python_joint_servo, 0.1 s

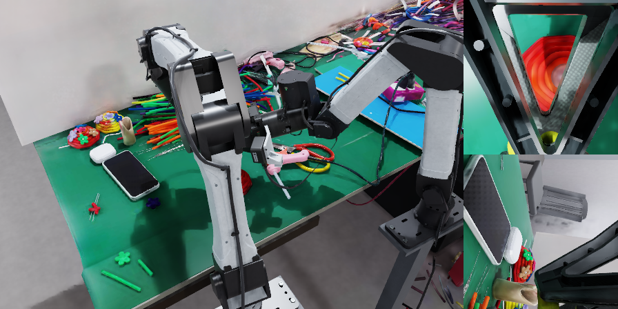R joints 33 102 41 45 -36 -99, 322 98 126, 33 92 -23, 8 21 97, 32. L joints -7 112 99 -84 26 104, 332 119 136, -16 -43 -89, -94 33 2, 27. Camera -327 428 756, 64 -35 -68, -48 -88 -1
right.servo_j([0.578, 1.786, 0.717, 0.786, -0.627, -1.735])
right.gripper.move(0.032)
left.servo_j([-0.114, 1.960, 1.721, -1.464, 0.455, 1.819])
left.gripper.move(0.027)

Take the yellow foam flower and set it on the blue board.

right.servo_j([0.580, 1.792, 0.732, 0.793, -0.619, -1.728])
left.gripper.move(0.021)
